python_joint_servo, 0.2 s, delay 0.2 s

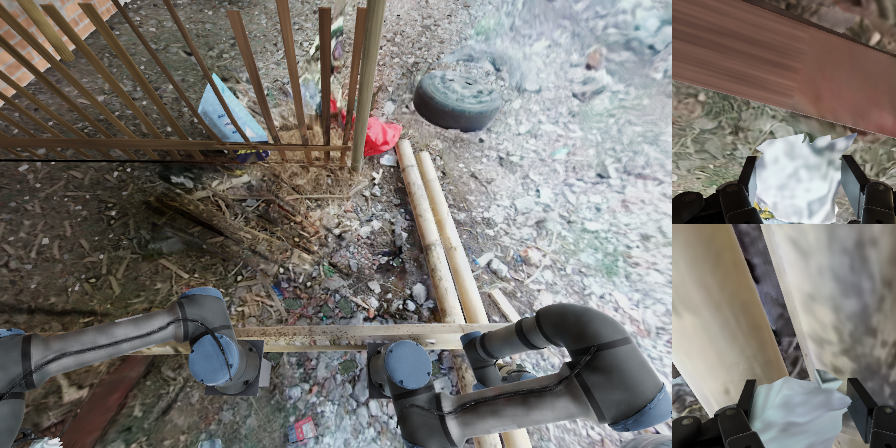R joints -166 -148 -133 16 104 113, 31 -663 145, 25 -3 -97, 16 99 1, 62. L joints 28 -151 -68 -74 101 24, -241 880 237, 1 -43 -90, 100 1 0, 59. Camera -81 -46 1445, 50 -1 -87, 2 -100 2
right.servo_j([-2.899, -2.577, -2.324, 0.281, 1.811, 1.976])
right.gripper.move(0.062)
left.servo_j([0.485, -2.627, -1.179, -1.298, 1.768, 0.422])
left.gripper.move(0.059)

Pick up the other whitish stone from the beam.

right.servo_j([-2.899, -2.583, -2.322, 0.285, 1.811, 1.976])
right.gripper.move(0.021)
left.servo_j([0.485, -2.627, -1.177, -1.299, 1.768, 0.422])
left.gripper.move(0.018)
